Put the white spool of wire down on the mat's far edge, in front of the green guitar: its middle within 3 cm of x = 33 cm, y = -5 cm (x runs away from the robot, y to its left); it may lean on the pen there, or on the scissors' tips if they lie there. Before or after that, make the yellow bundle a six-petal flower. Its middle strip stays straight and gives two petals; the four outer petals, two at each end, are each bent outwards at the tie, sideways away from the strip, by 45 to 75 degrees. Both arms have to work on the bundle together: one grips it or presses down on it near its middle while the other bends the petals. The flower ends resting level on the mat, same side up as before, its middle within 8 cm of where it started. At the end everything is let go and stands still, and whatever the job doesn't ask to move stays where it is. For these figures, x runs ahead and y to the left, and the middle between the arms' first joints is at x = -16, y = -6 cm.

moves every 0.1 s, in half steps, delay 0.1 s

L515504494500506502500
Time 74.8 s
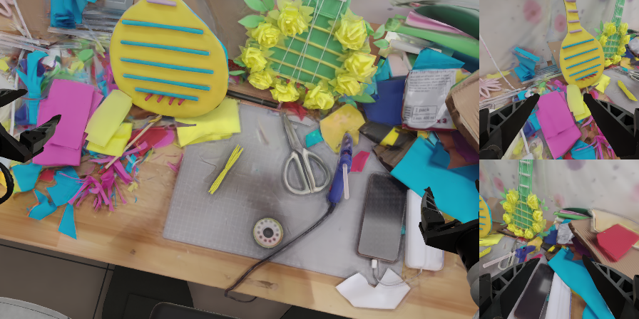C575 R587718296494556583600499508082e553708177 L418722332548558566582499442082e420711222

L530506485498514502500
L565514465497530505500e467480469
L592520453497542509500e453472461
L606532438494550513500
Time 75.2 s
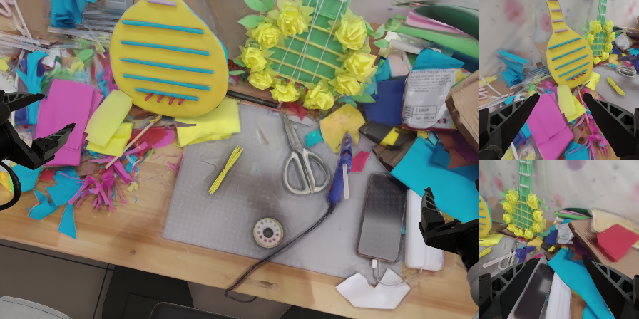C575 R587718296494556583600499508082e553708177 L427723328556559558572500431082e417709220

L612530438494554513500
L615528437496554513500e449470496
L616526439496554513500e440464508
L615532433494556513500
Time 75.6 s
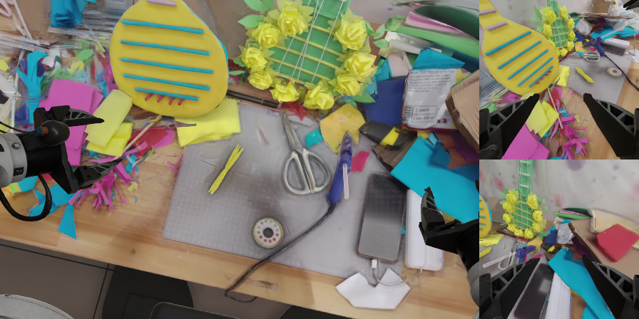C575 R587718296494556583600499508082e553708177 L450729316568566533542503409082e409704218

L613528437496556513500
L612524440498554511500e456474564
L610522444498554511500e459472584
L600530443498554512500
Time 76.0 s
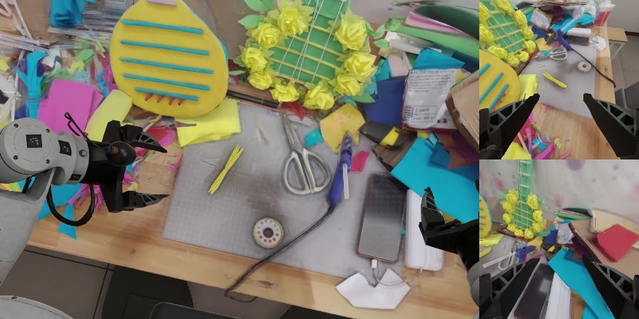C575 R587718296494556583600499508082e553708177 L474735303570572504504501400082e401700228

L598530452500552512500
L598538454501544508500e519502590
L597542458503538506500e527504579
L575546462503532508494
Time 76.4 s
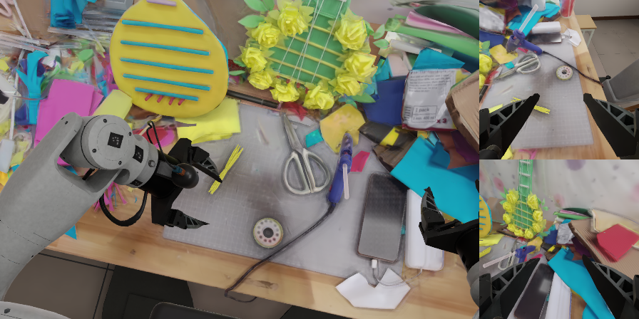C575 R587718296494556583600499508082e553708177 L492741293563576483474500403082e402699243

L566538471503526504494
L545524481500518502500e521498541
L528514487500512502500e504488540
L508508501502506502500
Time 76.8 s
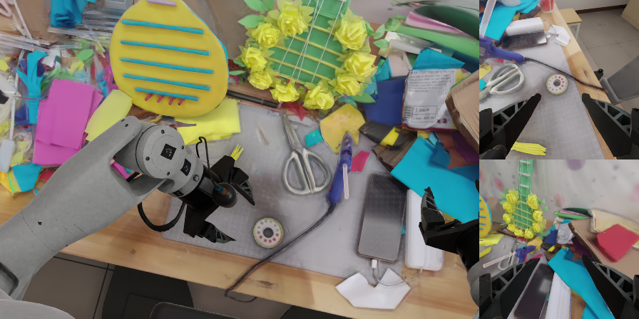C575 R587718296494556583600499508082e553708177 L505749286556578472456499410077e408701253

hold
hold
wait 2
Le484480517
Le471460535
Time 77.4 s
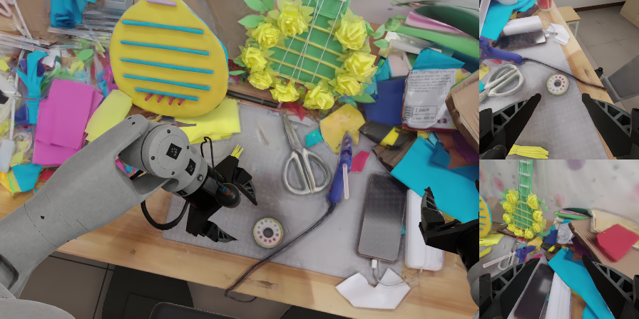C575 R587718296494556583600499508082e553708177 L507750286555578471454500411077e408699257

L492502503e469450544
L494502503e471444547
L496502501e472438551
L494502503e474430555
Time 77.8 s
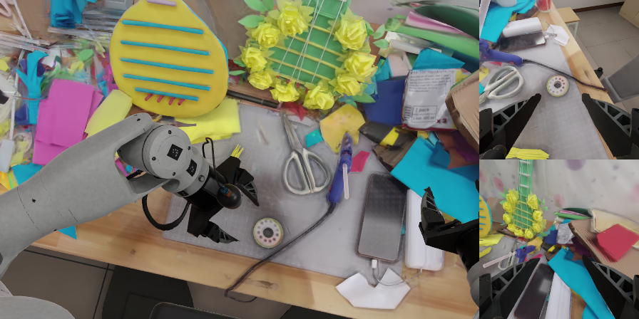C575 R587718296494556583600499508082e553708177 L507750286555578471453501412077e404693263

L491502506e477424556
L491502506e481420556
L489504506500494502500e487418555
L489504506500494502500e491414556
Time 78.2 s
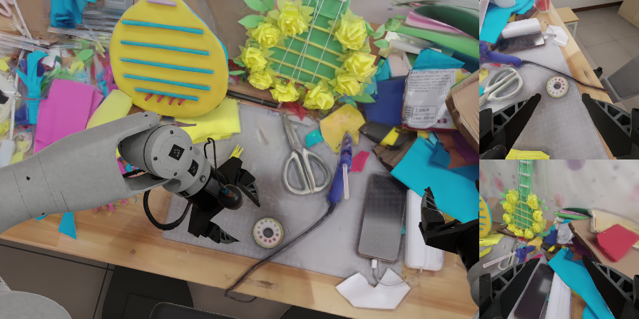C575 R587718296494556583600499508082e553708177 L507750286555578471452501412077e401682272

L490504504e497408559
L491502506e506402562
L489502508e512394565
L489504508e521390566
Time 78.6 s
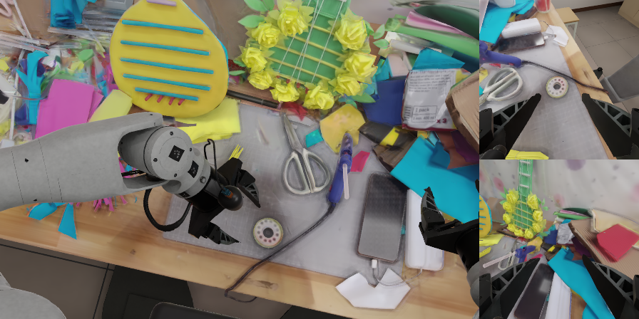C575 R587718296494556583600499508082e553708177 L508750285555578471452501412077e401673279

L486504512499494504500
L482506515499492504500
L485508510498492502500e509438529
L487508506498492502500e509440529
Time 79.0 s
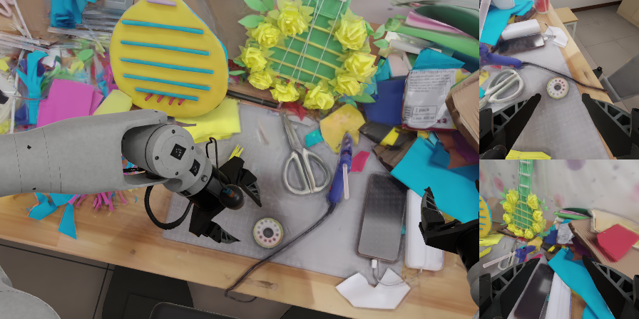C575 R587718296494556583600499508082e553708177 L508749285555578471451501413077e402667283

L484506515501492504500
L482506517501490504500
L484508513498490502500
L487506508500494502500
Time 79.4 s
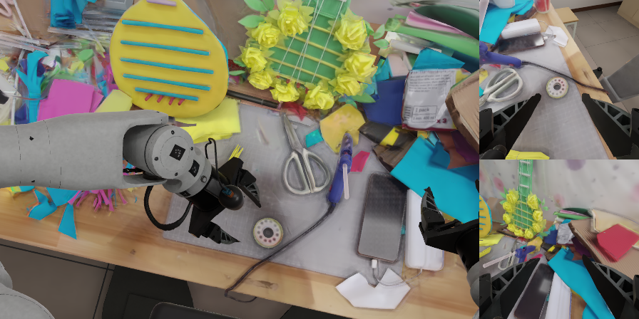C575 R587718296494556583600499508082e553708177 L508750285555578471452501412077e403662286

L490504504
L494504501
L496502501
hold
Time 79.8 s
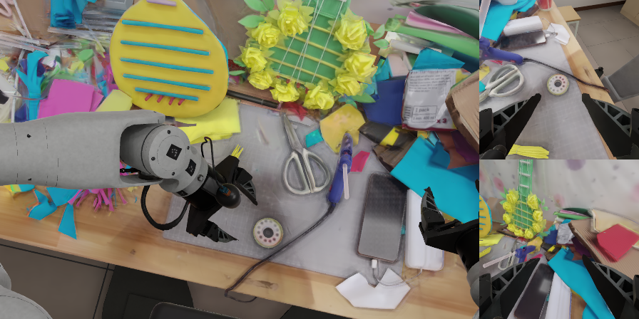C575 R587718296494556583600499508082e553708177 L506750286555579472454500411077e403660286

hold
hold
hold
L508506497
L515510494
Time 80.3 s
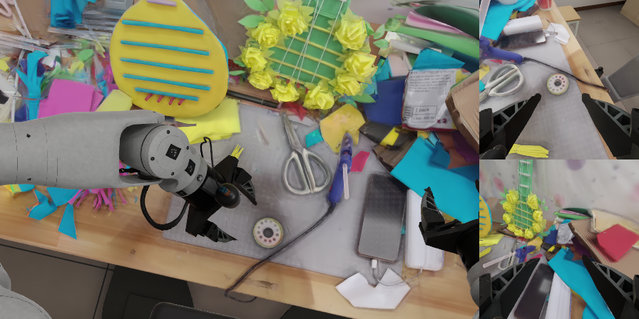C575 R587718296494556583600499508082e553708177 L506750286555579472454501411077e404660287

L536524484
L549536480
L545540477
L534540482
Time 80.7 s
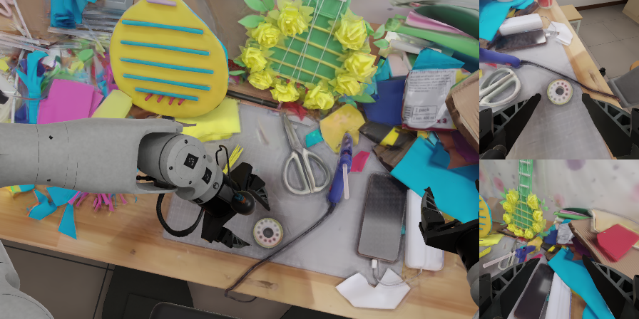C575 R587718296494556583600499508082e553708177 L513755284555579473454501411077e409664289

L518534489
L511528490
L505520495
L503514495
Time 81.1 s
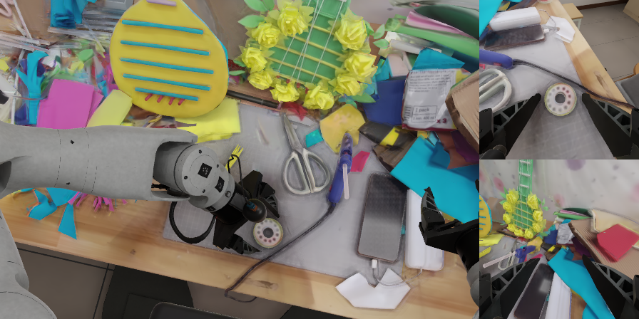C575 R587718296494556583600499508082e553708177 L517761282555579472454501411077e413668290

L502508498
L500504498
hold
hold
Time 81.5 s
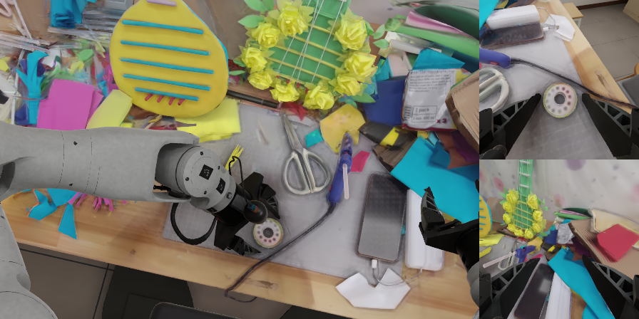C575 R587718296494556583600499508082e553708177 L517762282555579472454500411077e414669291

L500502498500500500479
L500502498500500500479
L500500498500500500472
L500500500500500500482
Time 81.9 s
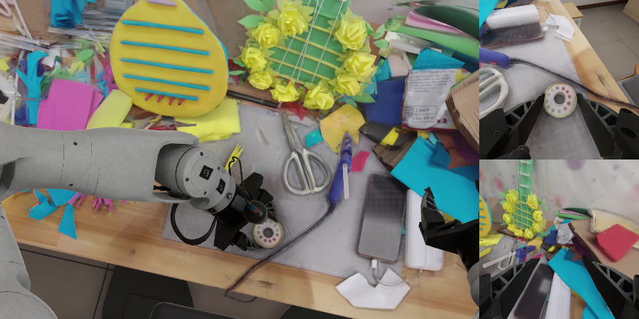C575 R587718296494556583600499508082e553708177 L517762282555579472454500411056e414669291

L500500500500500500486
L500500500500500500486
L500500500500500500486
L500490502
L499478504
L499458516
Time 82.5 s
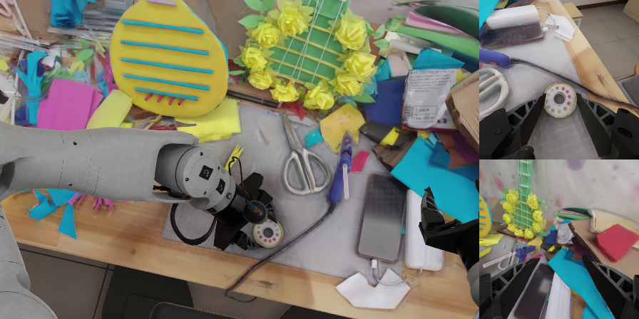C575 R587718296494556583600499508082e553708177 L517762282555579472454500411054e414669291

L500442528
L503454558500470500490
L503474583500442500490
L496492588500432500490
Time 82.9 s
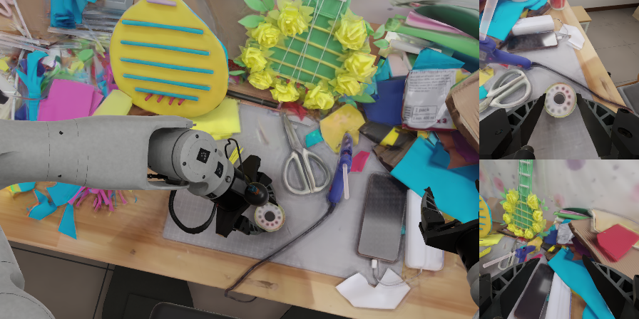C575 R587718296494556583600499508082e553708177 L518753291558579480468500405054e410665290

L496498588500434500490
L498500589498434498490
L498498591498434498490
L496500590498434500490
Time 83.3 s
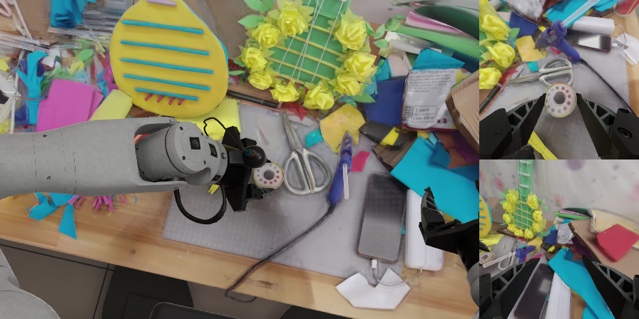C575 R587718296494556583600499508082e553708177 L517752311561579511518500402054e407670285

L500502589500434500490
L503502585500436498490
L503504583498436498490
L505522566498456498490
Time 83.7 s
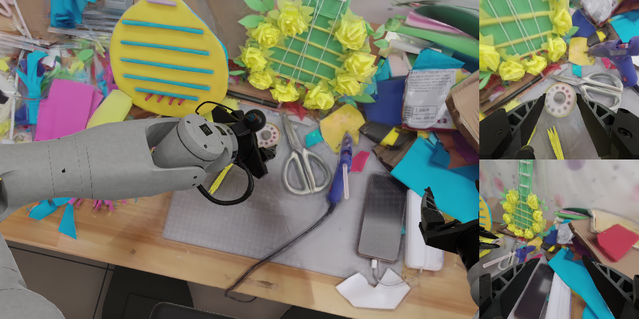C575 R587718296494556583600499508082e553708177 L515753331547579539562501422054e411678284

L510538547500478498490
L501544530500490500490
L502540514
L502530502
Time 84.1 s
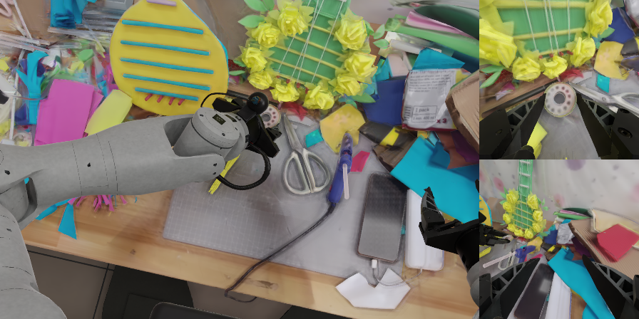C575 R587718296494556583600499508082e553708177 L516759340541578546574501433054e417683284

L502518498
L502506500
hold
hold
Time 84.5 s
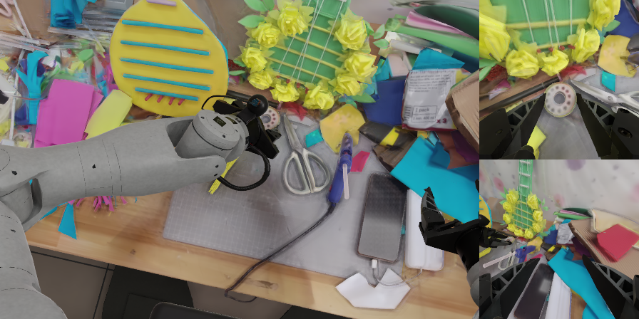C575 R587718296494556583600499508082e553708177 L516762340541579546574500433054e418684284

hold
L502502498498500500514
L502502498498500500513
L500500500500500500509
hold
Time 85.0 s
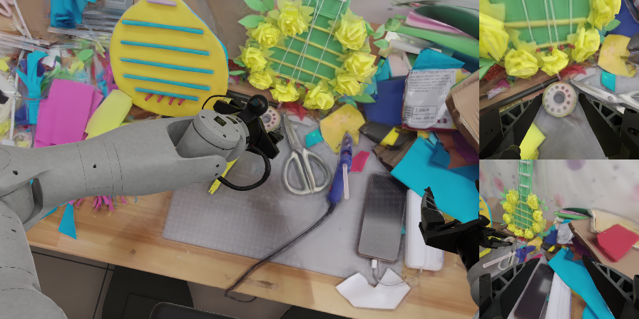C575 R587718296494556583600499508082e553708177 L516763340541579546574500433065e418684284

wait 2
L497490494
L492478491
L481458481
L471442472
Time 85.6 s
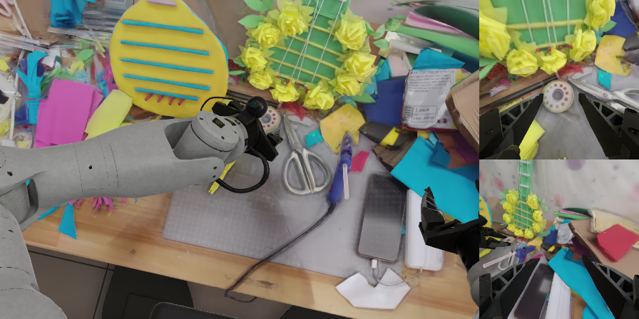C575 R587718296494556583600499508082e553708177 L516761339541579545574500433066e417684284

L455458446500494500493
L439478425498488502493
L432500402494486503487
L433506397494486503491
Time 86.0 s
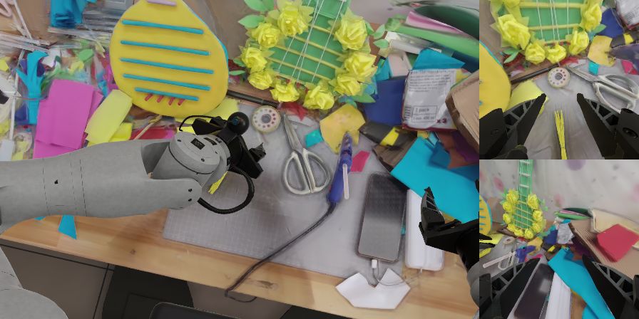C575 R587718296494556583600499508082e553708177 L506753326538579548578500437057e406680278

L438510407494488503490
L447508419494490503494
L461504446496492503495
L476502465
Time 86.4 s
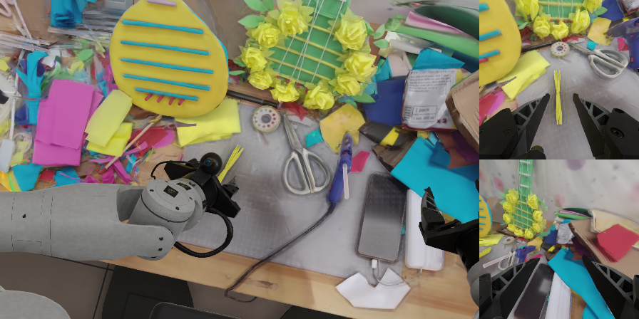C575 R587718296494556583600499508082e553708177 L494754309533582548583500444046e397679270

L490500485
L495500495
hold
hold
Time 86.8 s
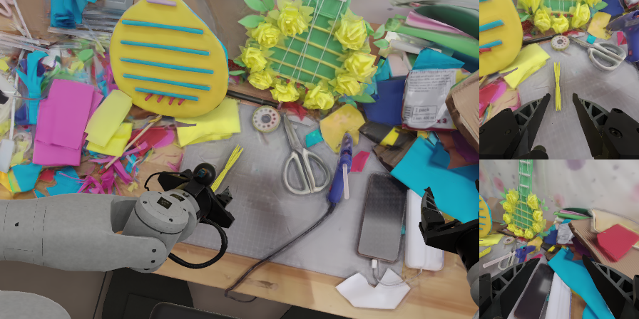C575 R587718296494556583600499508082e553708177 L492754306532582547583500445044e395678269

hold
L501502506500498500495
L501504508500496500495
L507512517502494500486
L512516524502494500489
L512522524500494500489
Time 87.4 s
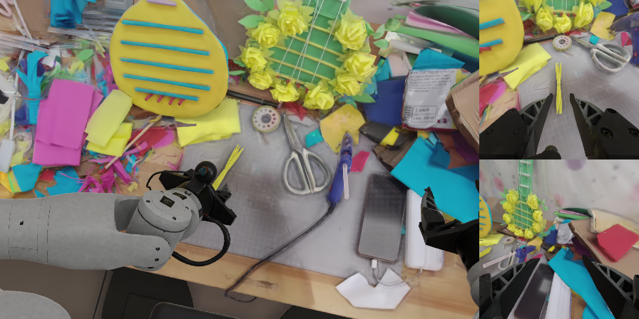C575 R587718296494556583600499508082e553708177 L493756308530582549585500447032e397679269

L512524522500496500494
L509522517
L508518511
L505512507
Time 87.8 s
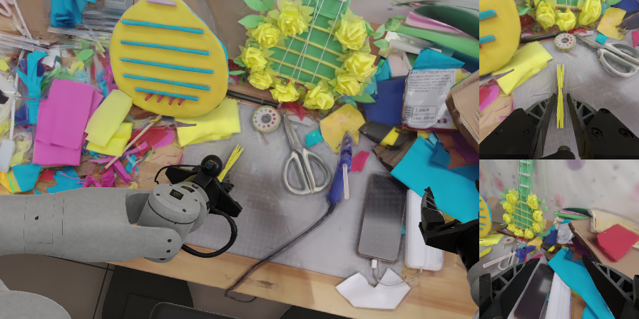C575 R587718296494556583600499508082e553708177 L494760311529582549586500449024e400682271

L505508503
L502504502
hold
hold
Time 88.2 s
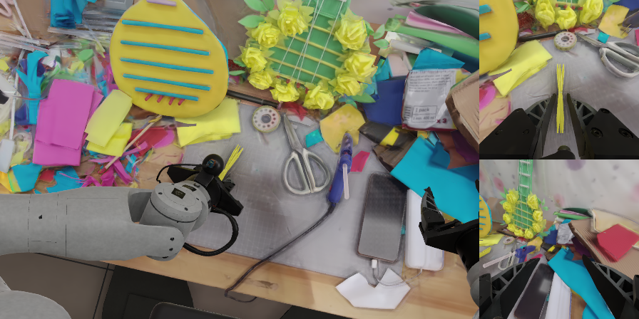C575 R587718296494556583600499508082e553708177 L495762312529582549586500449024e401683271

hold
L502502500500500500494
L502500500500500500494
L502500500500500500489
L500500500500500500490
L500500500500500500492
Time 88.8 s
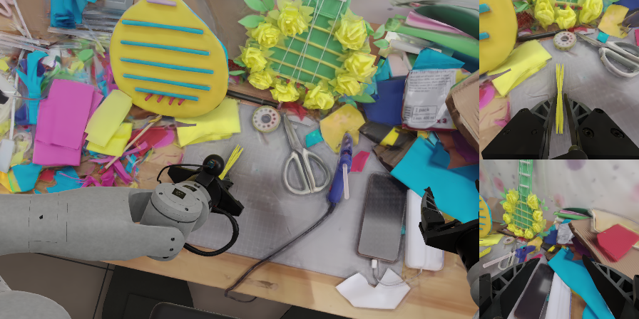C575 R587718296494556583600499508082e553708177 L495762312529582549586500449012e401683271

L500500502500500500494
L500500502500500500495
L500500500500500500495
L500500500500500500495
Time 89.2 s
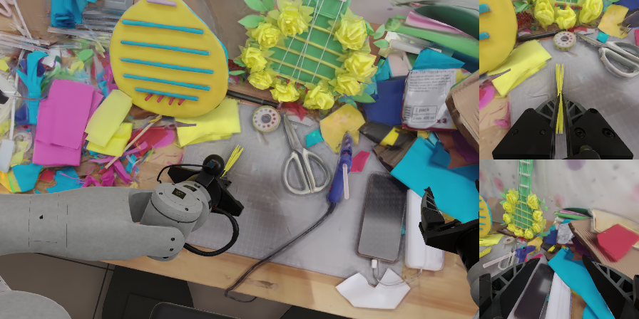C575 R587718296494556583600499508082e553708177 L495762312529582549586500449006e401683271

L500500500500500500504
hold
L503496493
L504492487
R485506492500496500495 L513490470500506500500
R470512487498490500495 L521490456500514500500
R432528470496478501488 L521494452498526500500
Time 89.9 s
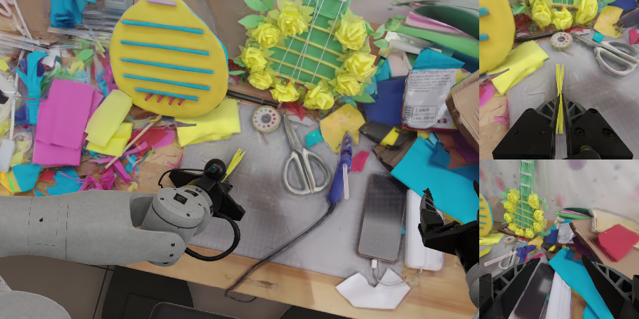C575 R586719295493556582600499510079e552707175 L497761309530582549585501447006e401683271

R404540459496470499488 L519496454498536500500
R388550447494466499488 L506498475500550500500
R384550444494464499488 L502498488502562500500
R382550444494464501488 L491498506504562501500
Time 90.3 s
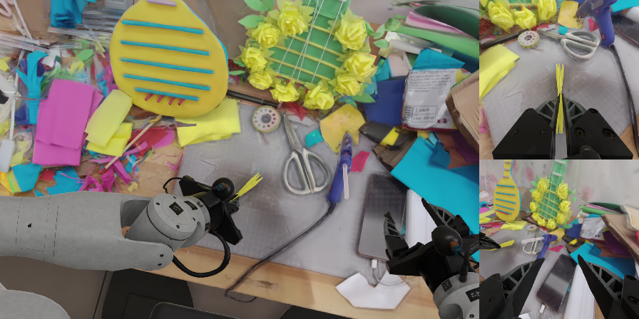C575 R567727287476558578595497531063e548701166 L502760299546582535563498422006e398678272

R382550444492464501488 L491498508502562502500
R385550450492464501488 L490498512503564504500
R386548456494462501488 L492496515502564502500
R397548474496468501488 L495496519504564501500
